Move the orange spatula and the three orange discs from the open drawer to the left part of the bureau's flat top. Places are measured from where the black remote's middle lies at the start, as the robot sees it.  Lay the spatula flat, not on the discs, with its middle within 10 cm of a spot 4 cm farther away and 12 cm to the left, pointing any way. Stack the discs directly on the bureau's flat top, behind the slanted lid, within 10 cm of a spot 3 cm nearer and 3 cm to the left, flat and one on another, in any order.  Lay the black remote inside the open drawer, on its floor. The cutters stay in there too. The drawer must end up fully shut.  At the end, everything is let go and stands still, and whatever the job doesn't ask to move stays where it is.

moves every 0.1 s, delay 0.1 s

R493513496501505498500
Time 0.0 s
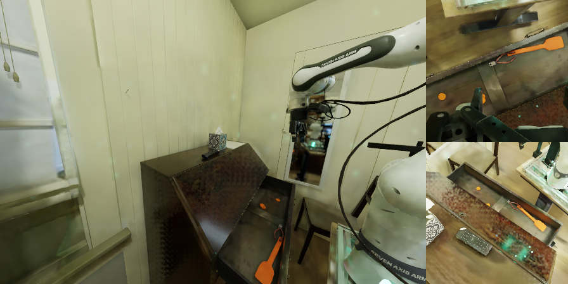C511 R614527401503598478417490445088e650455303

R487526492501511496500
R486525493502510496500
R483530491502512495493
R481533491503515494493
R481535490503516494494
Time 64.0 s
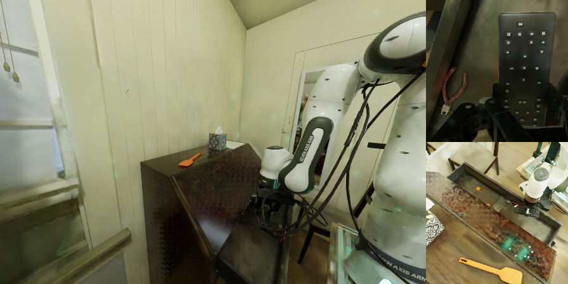C511 R569618378498600504402498519052e613457339

R500540497
R493542502
R490546505500497499490
R492538504500497499490
R491541506500496499490
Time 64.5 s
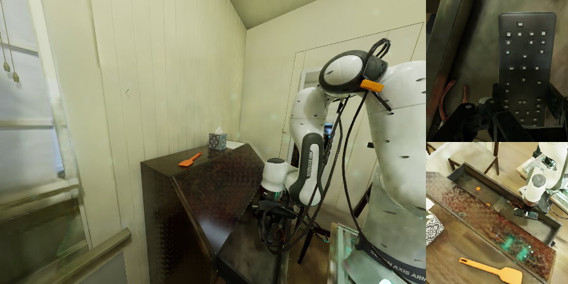C511 R570632377498600502402498520052e601466352

R491540508500496500490
R491539509501497500490
R491536508
R493525506
R493521505
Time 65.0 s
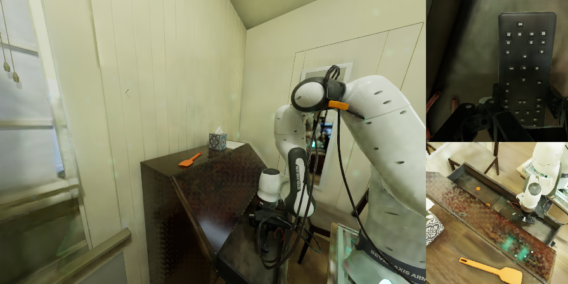C511 R568645378499600502402498519052e587477358

R493516505
R493514505
R494512504
R495511503
R495509503
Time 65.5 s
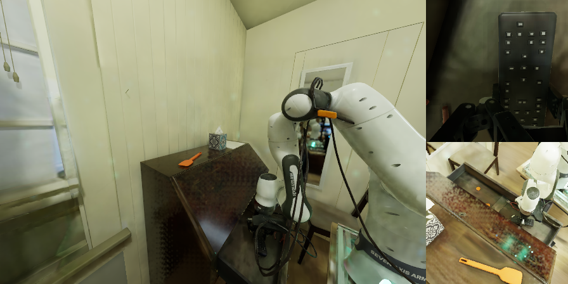C511 R567650379499600502402498519052e582483360

R496509502
R496509502
R496508502
R497505502
R497502502
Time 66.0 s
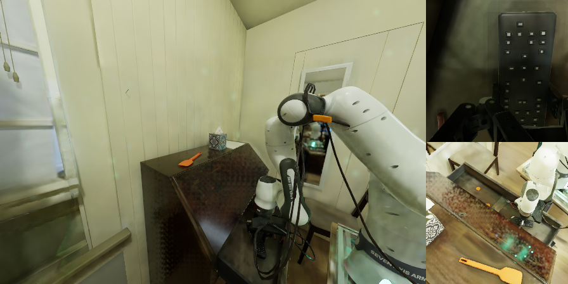C511 R566653380499600502402498519052e580486361

R497502502
R497502502
R497502502500498500520
R497502502500498500520
R497502502500498500520
R498502501500498500513
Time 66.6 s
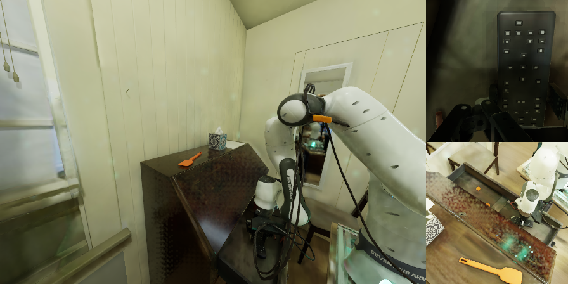C511 R566654380499600503402498518068e579487361

hold
R501499497
R501497497
R501497498
R501497498
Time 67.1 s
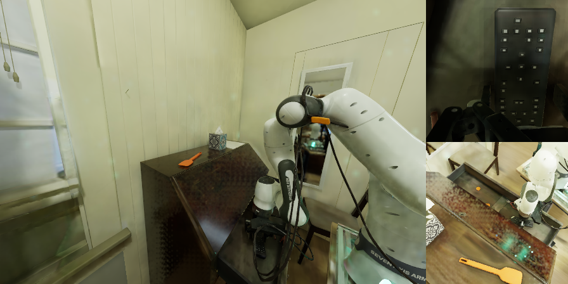C511 R565655381499600503401498517071e579488361

R501497498
R501497498
R501497498
R501497498
R500497499
R500497499
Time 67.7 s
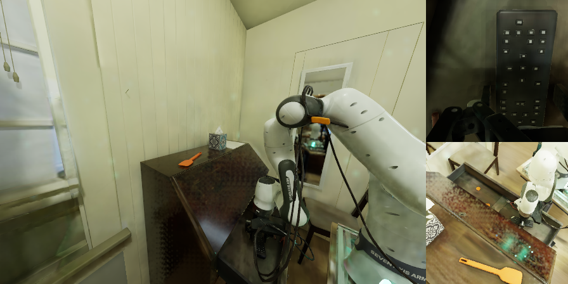C511 R566654380499600502401498517071e579487361

R500497500
hold
hold
hold
hold
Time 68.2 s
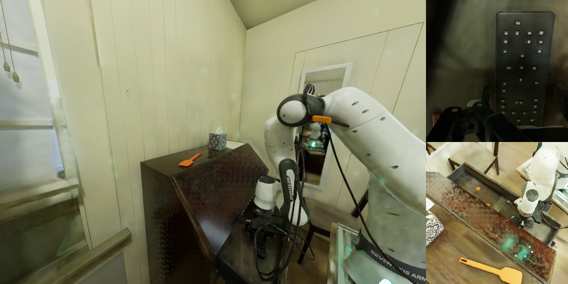C511 R566654380498600502401498517071e580486361

hold
R501485500
R501469500
R509458509499505501500
R517453519498510501500
R527463530496515502500
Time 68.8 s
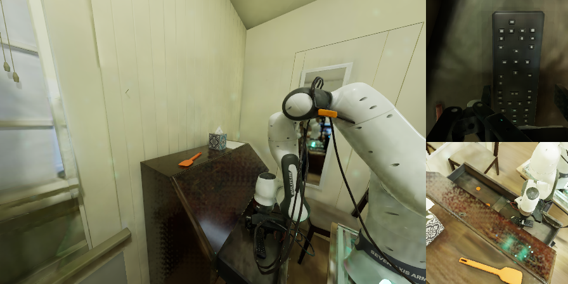C511 R566646381497600502402497521071e588480362

R532476537496517503500
R532488536496517503500
R530496534495517503500
R526500532495517503500
R521501532495516503500
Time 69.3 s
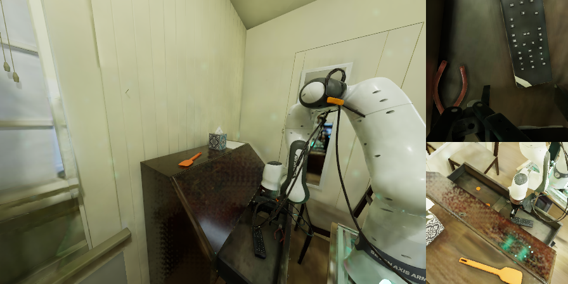C511 R578639395493600498410494542071e612473370

R520502536495517503495
R520504538495518503495
R518505536494518503500
R518507536494518504500
R517509537493519505500
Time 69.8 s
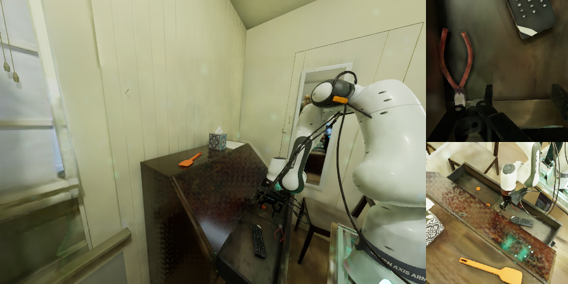C511 R589637409489599496421494561066e629473375

R515509535494518505500
R515510536494519505500
R515510537493519506500
R513509536493518506500
R513510538493518506500
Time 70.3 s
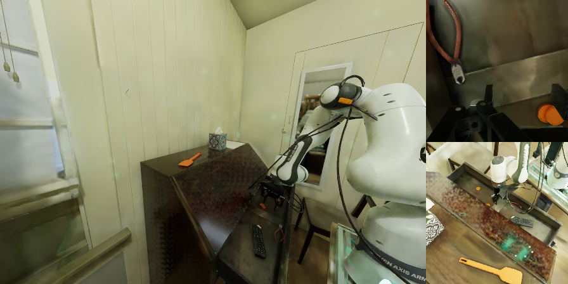C511 R600636422483598494437494577066e642476377

R511510538494518506500
R508511535494517506500
R502511527495513505500
R495515523495510505500
R489518519496508504500
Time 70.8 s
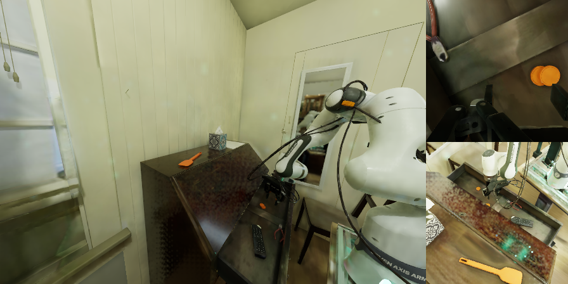C511 R607637433479598494452495587066e650480379

R486519517496506504500
R485519515496506503500
R486518513496505503500
R486517512496505502500
R487517511496505502500
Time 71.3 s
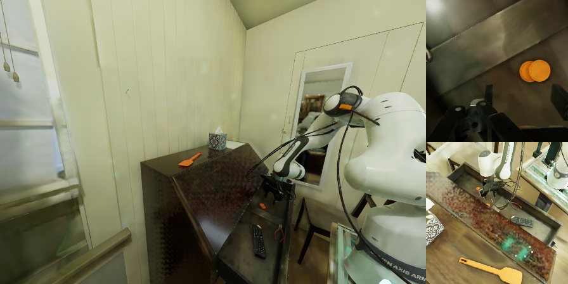C511 R606640438476597493455495589066e651484382

R488517511497505501500
R489517510497505501500
R490515508497505501500
R492514505497505500500
R493512504497504500500
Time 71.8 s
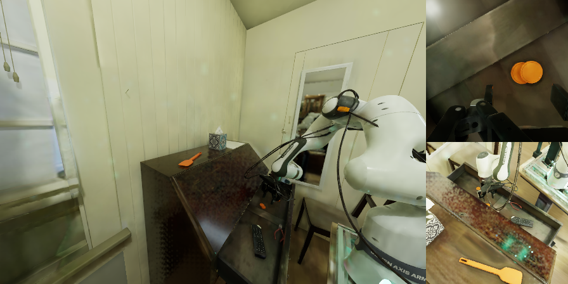C511 R604642441475596494456494590066e652487384

R493512502497504500500
R493511502497504500500
R493511502497504500500
R494510502497503500500
R496507502498502500500
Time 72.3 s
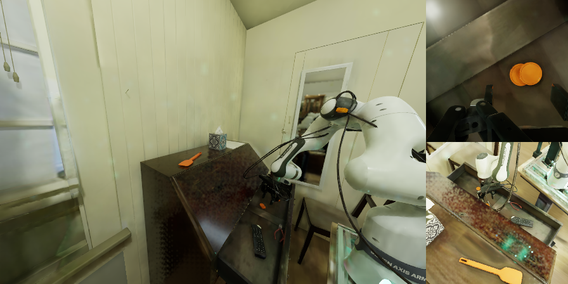C511 R603643441474596492458496591066e651488385

R498504501
hold
hold
R502498499
R501498499
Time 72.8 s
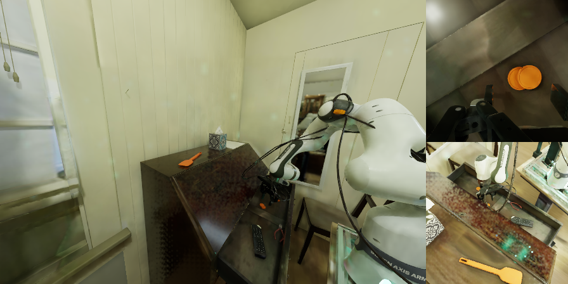C511 R602645442474596492459497591066e650490386

R501498499
R501498499
R501498499
R501498499
R501498499
R501498499
R501498499
R501498499
R501498499
R501498499
R501499499
R500499498
R499499498
R499499498
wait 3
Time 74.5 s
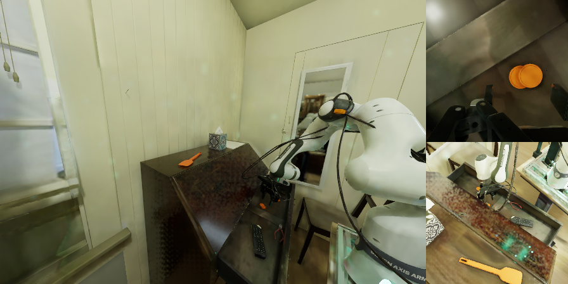C511 R602644441474596491459497591066e650490386

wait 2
R498503501
R497506501
R496507501
R494510501
R493512502
R492514502
R492516503
R492517505
R493517507
R494518508
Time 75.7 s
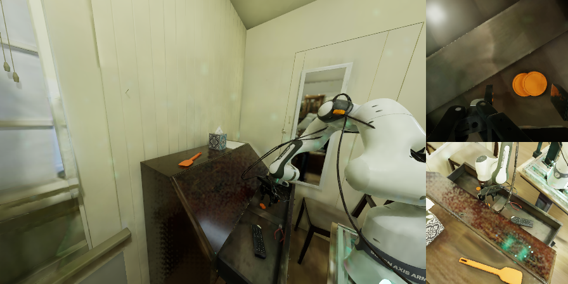C511 R600646439474596490458498591066e650491387

R494520509
R495520509
R495520509
R495521509
R496520509
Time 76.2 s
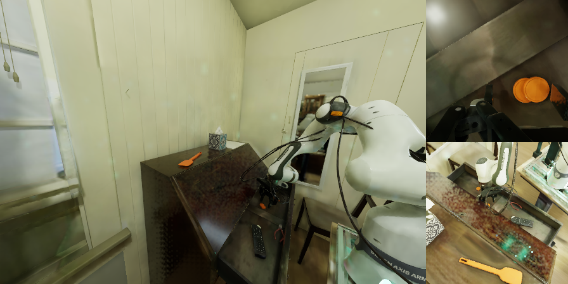C511 R599649439474596490458498591066e649493388

R496521509
R496521509
R496519509
R496517509
R497517508
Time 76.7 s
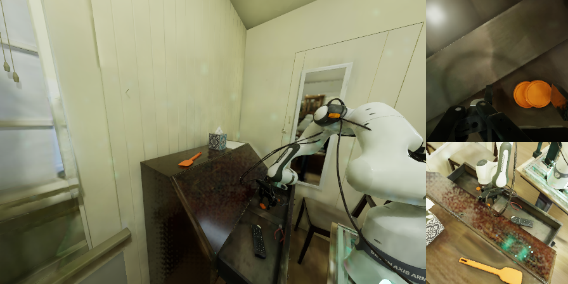C511 R599652439474596490458498591066e648495390

R497516508
R497517508
R497517508
R497517508
R497517508
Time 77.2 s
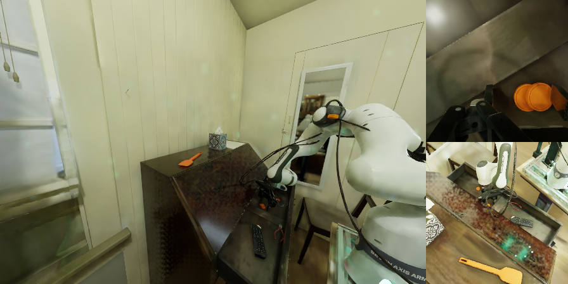C511 R598653439474596490458498591066e648496391

R497517508
R497517508
R497518508
R497519507
R497520506
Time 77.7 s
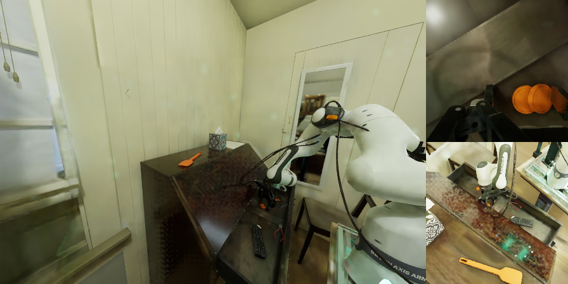C511 R597654439473596490458497591066e647497391

R497521505
R498521504
R498522504
R497520506
R497520507
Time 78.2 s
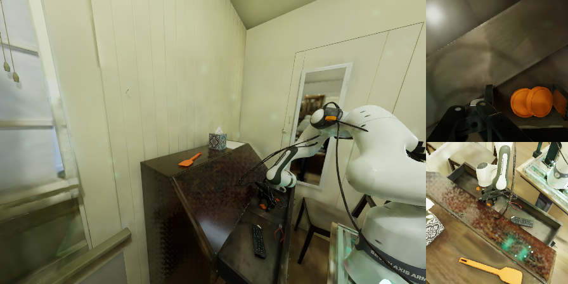C511 R597656439474596490458498591066e647498392

R497522506
R497523506
R500500500500500500500
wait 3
R500499499
R501497499
R501497500500500500487
R501497500500500500487
R501498499500499500460
R500499499500499500460
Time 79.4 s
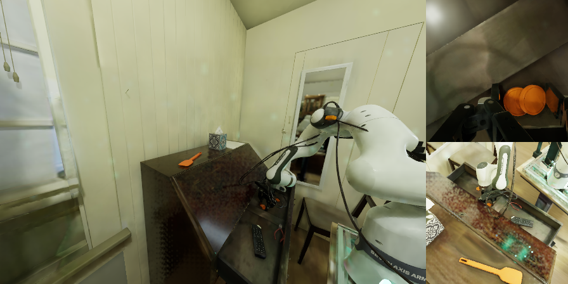C511 R597655439474596491458497591053e647497391

R500500499500499500460
R500500499500499500460
R501501498499500500467
R501502499499500500470
R501502499500500500470
